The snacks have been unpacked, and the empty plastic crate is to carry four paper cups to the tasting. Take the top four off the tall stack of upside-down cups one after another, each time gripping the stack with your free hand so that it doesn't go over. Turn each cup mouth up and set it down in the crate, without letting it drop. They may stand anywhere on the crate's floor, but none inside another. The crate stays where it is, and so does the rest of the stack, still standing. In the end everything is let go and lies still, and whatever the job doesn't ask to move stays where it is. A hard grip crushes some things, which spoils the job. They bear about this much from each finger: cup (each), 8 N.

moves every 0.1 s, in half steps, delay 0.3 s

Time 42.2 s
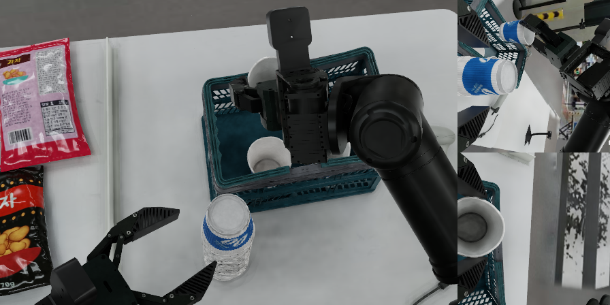C570 R517732368489577563598500517079e577695272 L493722303578526557559500419080e403695189

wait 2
R498516502496500500500
R496528506494500499500
R493554513490500499500
R491576517484500499500
R495592512484500497500
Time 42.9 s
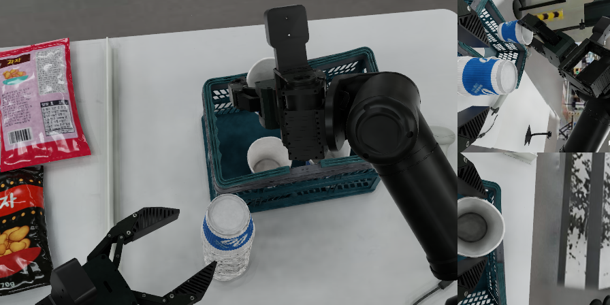C570 R516735368489579561598500517079e576694273 L493722303578526557559500419080e403695189

R497594510488500497500
R500596504494500498500e496494506
R500594504e498500502
R506586504
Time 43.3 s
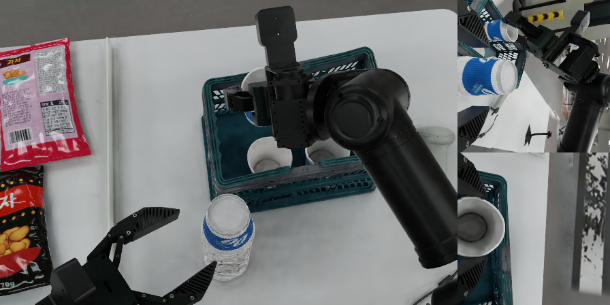C570 R515750371490584554598501517079e572692276 L493722303578526557559500419080e403695189

R505576506
R498556506
R500546504
R500530504
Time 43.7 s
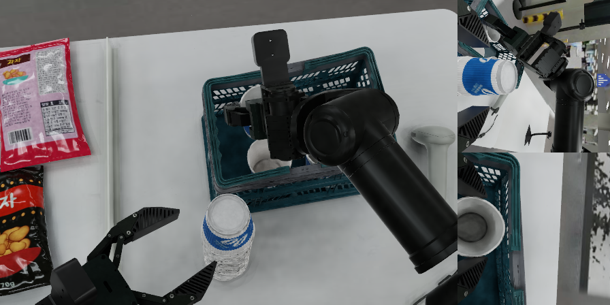C570 R514768372491585552598500517079e570692277 L493722303578526557559500419080e403695189

R502518502
R500506502
hold
Re506494504
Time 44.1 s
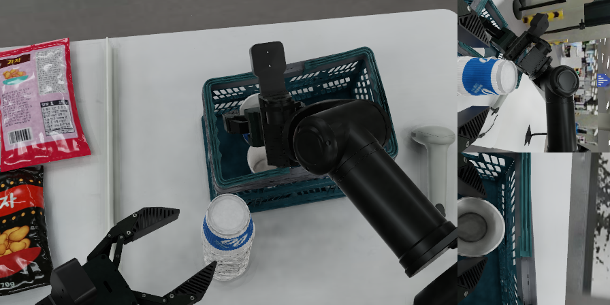C570 R514776373491585552598500517079e567692277 L493722303578526557559500419080e403695189

Re506494504
R508502501
R506502501
hold
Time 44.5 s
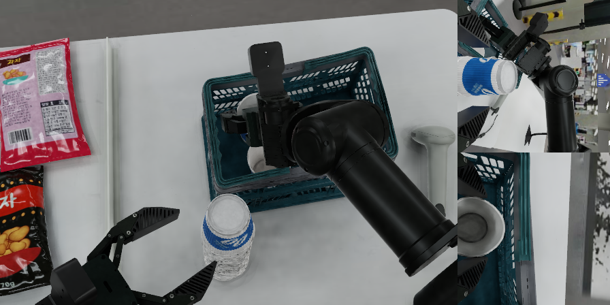C570 R513777373490585552598501518079e567692277 L493722303578526557559500419080e403695189

hold
hold
hold
hold
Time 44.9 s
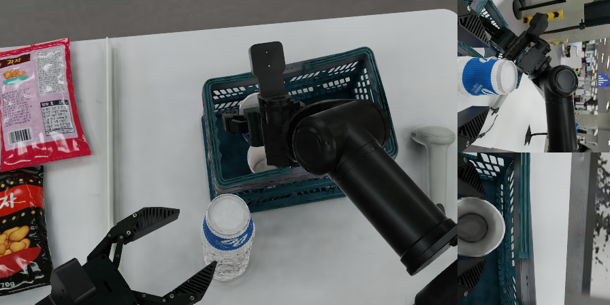C570 R514777373491585552598500517079e567691278 L493722303578526557559500419080e403695189

R500500500500500500516
R500500500500500500516
R498484500500500500514
R498470498500500500507
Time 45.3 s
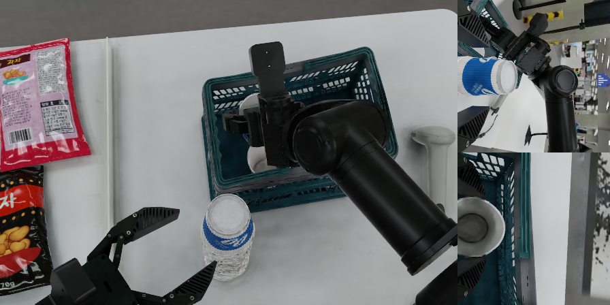C570 R514777373491585552598500517080e568691278 L493722303578526557559500419080e403695189

R501434494504500502500
R503408486
R514388471512500505500
R523380460516500505500
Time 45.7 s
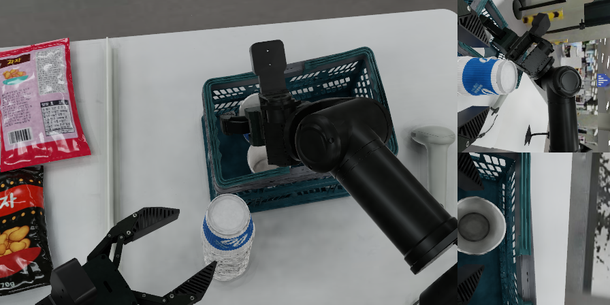C570 R515773372492585552599499517095e570692277 L493722303578526557559500419080e403695189

R546406434523484510500e629508427
R555426420531466517500e667486400
R565464393533454517500
R552480378534448521500
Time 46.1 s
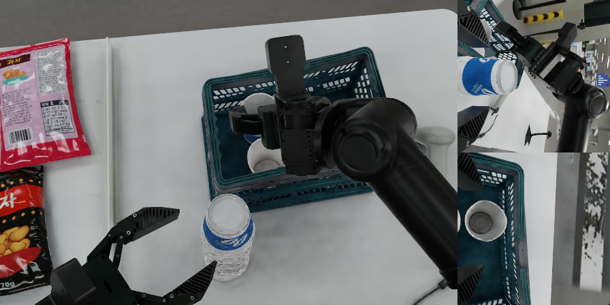C570 R519752365488580558598501519095e585693269 L493722303578526557559500419080e403695189

R526498360534444521500
R501506352535444519500
R469514349531446519500
R454518354527450518500
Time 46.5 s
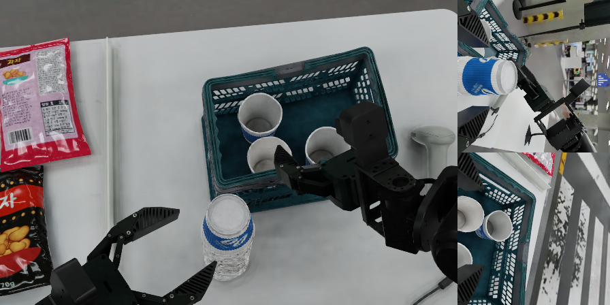C570 R529743346456559568586506550095e617685246 L493722303578526557559500419080e403695189

R445520371515470513500
R442520385505486506500
R431510414502494504500
R433510440
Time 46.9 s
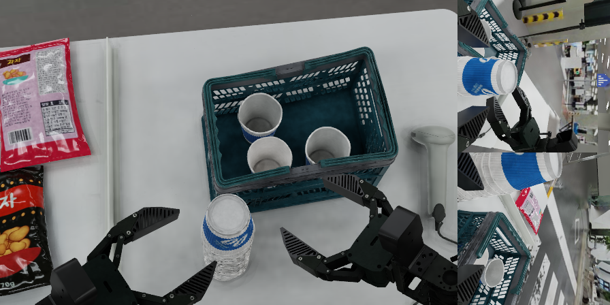C570 R523743319427536558562500578095e627676231 L493722303578526557559500419080e403695189

R448504476e476538480
R462502495e479532486
R481496506
R494494503
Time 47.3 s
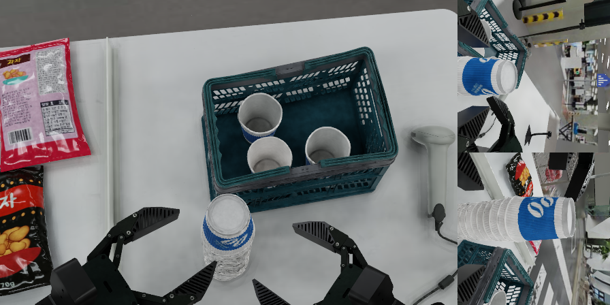C570 R512747304424535555559499581095e625680226 L493722303578526557559500419080e403695189

R498496502
R496496502
R496496502
R496496502
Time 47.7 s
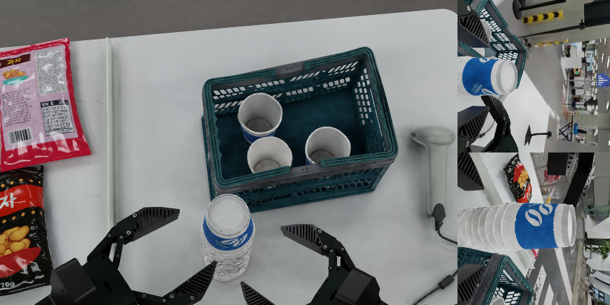C570 R509747304424534555559500581095e622684225 L493722303578526557559500419080e403695189

R498496500
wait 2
R487502507500500500495 L511504507500500500495
R477506514500500500495 L521508516500500500495
R460514527500500500495 L539516531500500498495
R451522536500500500495 L553520541500500500495
R453518534500500502495 L551516536500500500495
R461516529500500500495 L543508532502502498495
R474514520500500500495 L528508522500502500495
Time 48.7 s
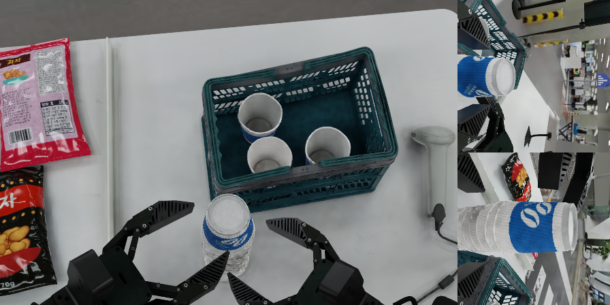C570 R503749307424534555559500581091e618689226 L498724307578526557559500419075e406699193

R483508513500500500495 L519506514500500500495
R494506505500500500495 L507502507500500500495
R498502500500500500495 L502502502500500500495
R500502498500500500495 L500502502500500500495
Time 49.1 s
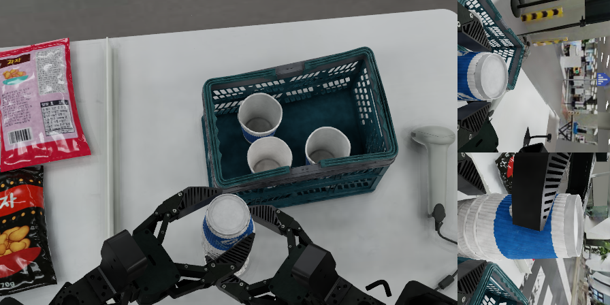C570 R496752313424534555559500581085e611695229 L506726313578526557559500419069e411704200

R500502498498500500495 L500502502500500500495
R500502498498500500495 L500502502500500500495
hold
hold
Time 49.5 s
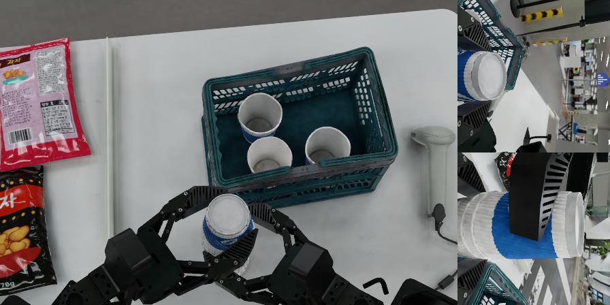C570 R495752313424534555559500581080e610696229 L507727313578526557559500419063e412705201

hold
L500488500
L500474500
L500438500
L498414502
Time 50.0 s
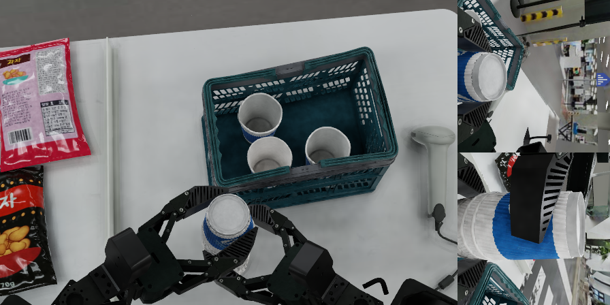C570 R495752313424534555559500581078e610696229 L507727313578526557559500419062e412705201

L498400504
L498402504
L498426502
L500448504
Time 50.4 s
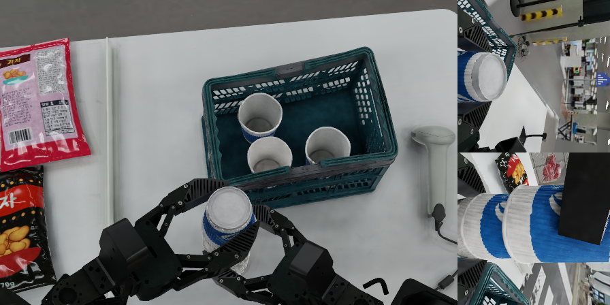C570 R495752313424534555559500581078e610696229 L507715313578526556558499419062e410705203

L500476502
L500488502
hold
hold
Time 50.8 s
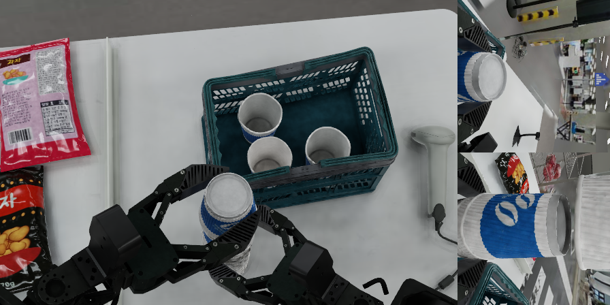C570 R495752313424534555559500581078e610696229 L507703313578526556558500419062e410705208

R500500500500500500514 L501498514
R500500500500500500514 L504496526
R508496495500500500512 L506490545483500487500
R517492487500500500506 L509484557466500471500
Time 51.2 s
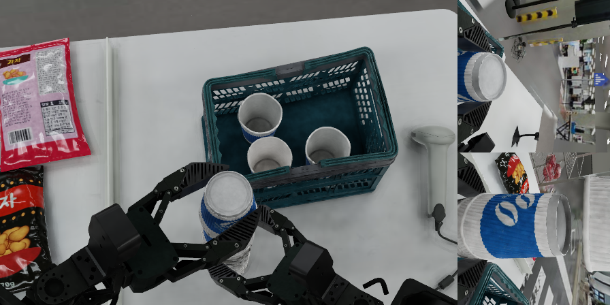C570 R495752313424534555559501581078e611696229 L507702314578526557559500419062e411705209

R542480477 L500476568453498458500
R561466471 L497476564442498449500
R576446476 L496484566438496447500
R582428483 L498492568438494447500
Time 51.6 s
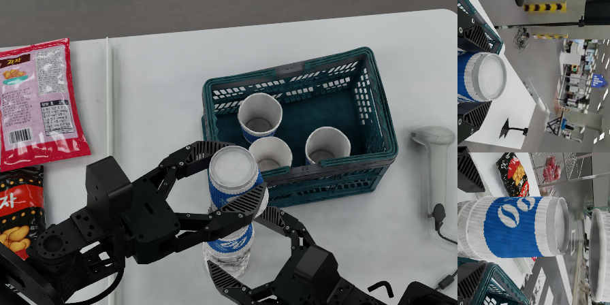C570 R498751311423534555558501581091e614693228 L509701321582524551556478420062e419709219

R575410510503510510500 L503508560436496444500
R564404529504518520500 L505516557436498444500e548492548
R548406548507530539500 L508528553436498444500e529490541
R537406561510540553500 L506542551436498448500
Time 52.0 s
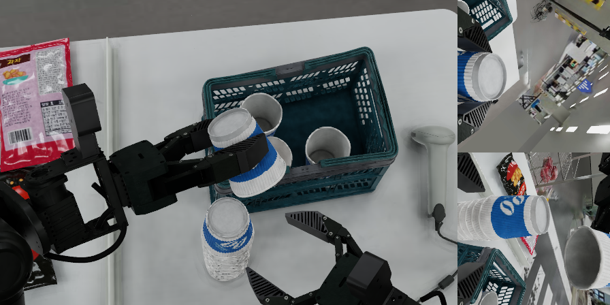C570 R512738308424533556560502580091e625679226 L511698332589512544538428442062e437713233

R518426570505544557500 L512538543436498446500
R502434576505542555500 L510536543438498449500
R490444567506534545500e409604464 L509540535447500459500
R489456555505528537500e414584477 L512536527459502466500
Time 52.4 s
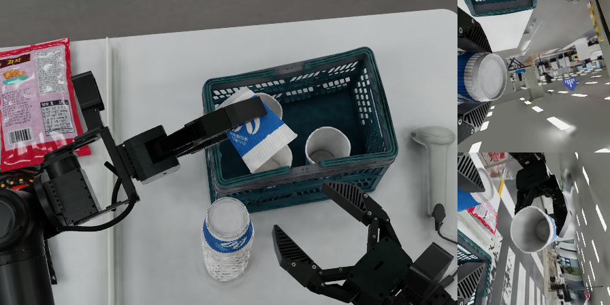C570 R521718318433507574573519565091e625678222 L513702342590495543503402482062e446711241

R495470540504520524500 L508524519474502478500
R494480524503512514500 L507518513481500488500
R499492512501506506500 L501506506490500495500e484500499
R500498504 L502506498e482500496
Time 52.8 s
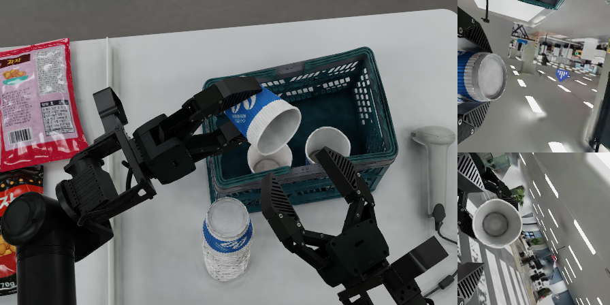C570 R519707330451487586578539549091e611695216 L514708348587484546475404515062e447709245

L500512496
hold
hold
hold
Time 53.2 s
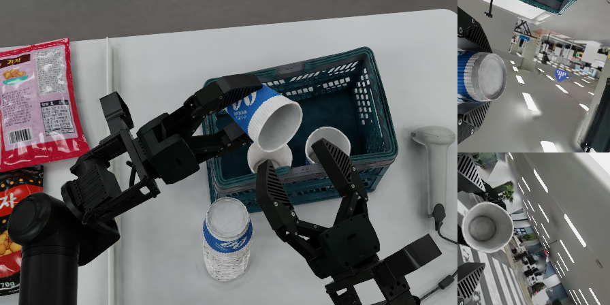C570 R519705332455484588577543547091e606699216 L515709349587484547471406521062e445709246

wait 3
R497496514498500498495
R492492525498502498495
R485484535502502500495
R481486540502500500495
R485492531500500500495
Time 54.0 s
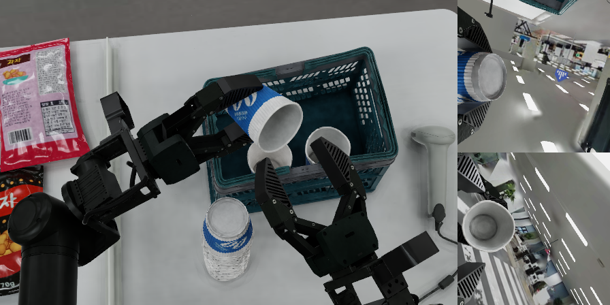C570 R518706334456486589578542546090e606700217 L515709349587484547471406520062e445709246

R490494521500500500495
R495500510500500500495
R498500504500500500495
R498500500500500500495
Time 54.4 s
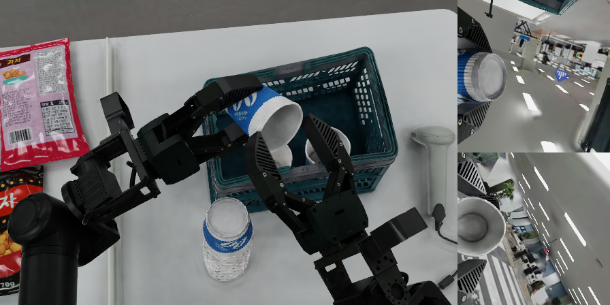C570 R515704340456485589578542546084e603702221 L515709349587484547471406521062e445709246

R500500500500500500495
hold
hold
hold
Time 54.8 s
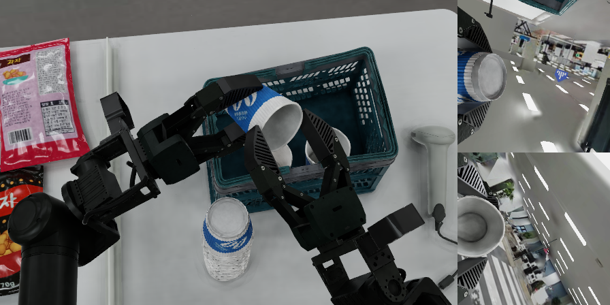C570 R515704341456485589578542546079e602702222 L515709349587484547471406521062e445709246

L500498500500500500536
R500500498 L500498500500500500536
L488500495500500498530
L477502488502500498514e459502486
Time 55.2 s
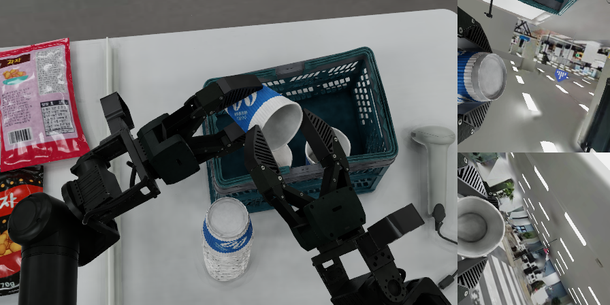C570 R515704341456485589578542546079e602702222 L515709349587484547471406521064e444709246

L446512473e434504470
L431524456
R505504508494500496500 L414524447
R511510515491500491500 L402520446
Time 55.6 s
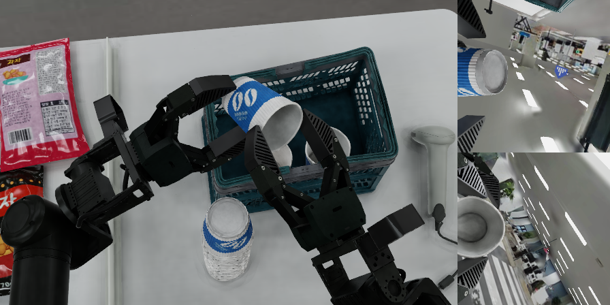C570 R515704341456485589579542546079e602702222 L510709348586482547469407520098e440709244

R525516534480502480500 L412520454e427492458
R536528549468504473500 L429516462e435488464
R545526562463504465500 L458514470
R549534566457504458500 L476508480
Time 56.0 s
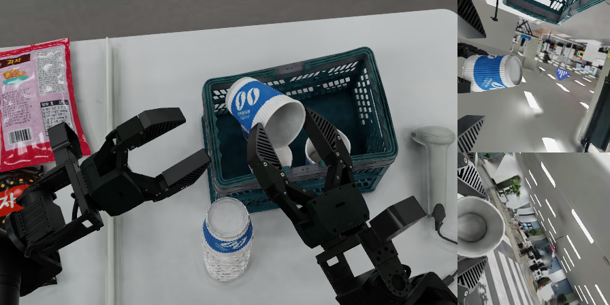C570 R517707343456494590581541542079e605700224 L493713338586482547470407520098e428709237

R552530573458502456500 L489500493
R552530575459502458500 L494500499
R552534577459506458500 Le486494495
R546536574461506461500 Le484494495
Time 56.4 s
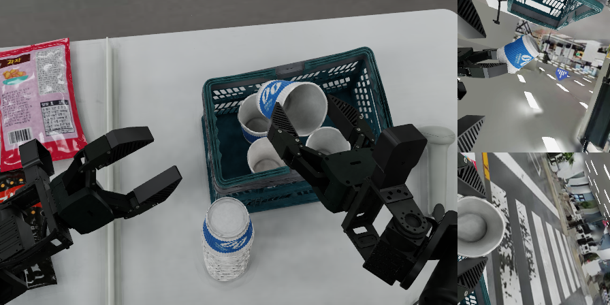C570 R526719354463534586591529528079e613692238 L485715333587483547471406520098e420708233

R531528561466502469500
R528524553472502476500 L502496502
R517516536481502484500
R508508523489502491500
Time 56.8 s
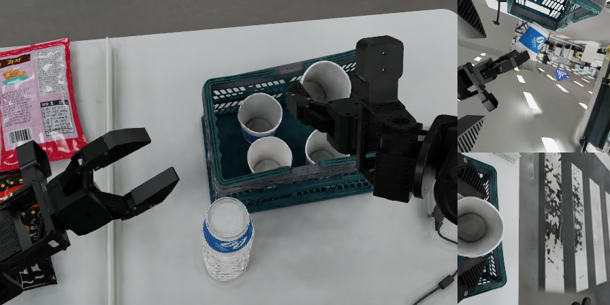C570 R536729366480568571598509519079e607686260 L484716333587483547471406520098e418707233

R501506508496502496500
R498502504 Le488496495
R496502500 Le490496495
R496500500
